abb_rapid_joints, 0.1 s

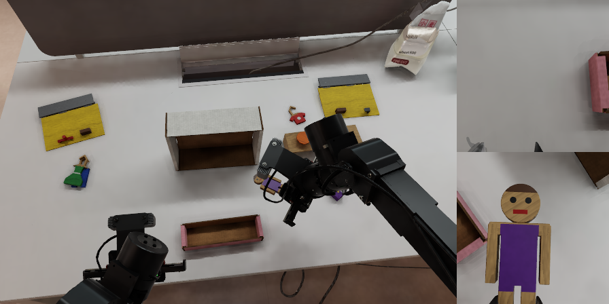R joints 17 109 97 -55 -15 -36, 414 -127 133, 25 36 -90, 83 -56 0, 19. L joints -33 83 55 -34 -22 -28, 313 165 99, 54 5 -84, 1 -100 -6, 26. Camera 155 7 756, 50 -3 -87, -8 -100 0
T_ROB_R: MoveAbsJ [17.4,109.2,96.5,-54.8,-15.1,-35.9], vmax, fine, tool0;
T_ROB_R: g_MoveTo 19.2;
T_ROB_L: MoveAbsJ [-32.7,82.9,54.8,-34.0,-22.4,-27.9], vmax, fine, tool0;
T_ROB_L: g_MoveTo 25.8;

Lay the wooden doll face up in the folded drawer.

T_ROB_R: MoveAbsJ [20.1,109.9,96.5,-54.7,-17.3,-40.0], vmax, fine, tool0;
T_ROB_R: g_MoveTo 0.0;
T_ROB_L: g_MoveTo 25.9;
